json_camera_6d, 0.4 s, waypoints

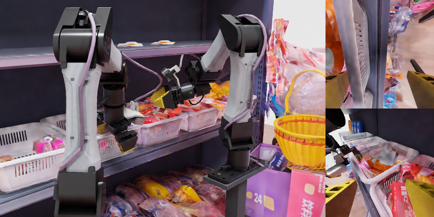R -25 -28 1099, -96 27 -10, -16 -23 96, 80. L -146 103 960, -6 87 49, 68 40 -61, 93. Camera 412, 0 -97 -25
{"right": {"position": [-0.025, -0.028, 1.099], "rotation": [-0.235, -0.937, -0.260, -0.165, -0.225, 0.960], "gripper": 0.080}, "left": {"position": [-0.146, 0.103, 0.960], "rotation": [0.726, -0.299, 0.619, 0.685, 0.395, -0.612], "gripper": 0.093}}

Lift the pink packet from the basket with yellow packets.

{"right": {"position": [-0.025, -0.028, 1.099], "rotation": [-0.234, -0.937, -0.261, -0.166, -0.226, 0.960], "gripper": 0.080}, "left": {"position": [-0.138, 0.110, 0.960], "rotation": [0.728, -0.286, 0.623, 0.685, 0.344, -0.642], "gripper": 0.094}}
